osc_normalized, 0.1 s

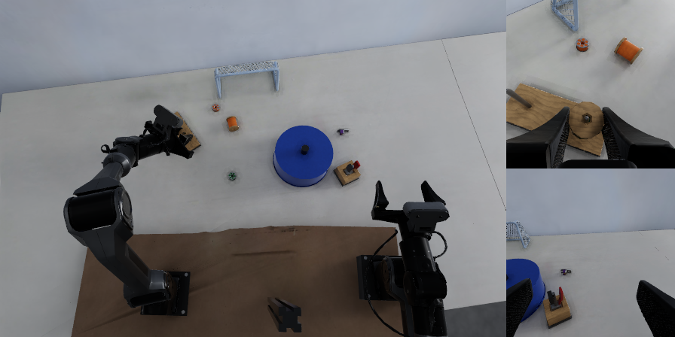R 187 -312 212, 96 -7 -27, -8 -100 -1, 100. L 430 228 65, 50 -46 -73, -66 -75 2, 32. Camera -11 44 991, 33 -1 -95, -7 -100 -1

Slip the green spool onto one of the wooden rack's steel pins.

[0.000, 0.000, 0.000, 0.000, 0.000, 0.000, -1.00, 0.005, 0.001, -0.015, 0.000, 0.000, 0.000, 0.44]
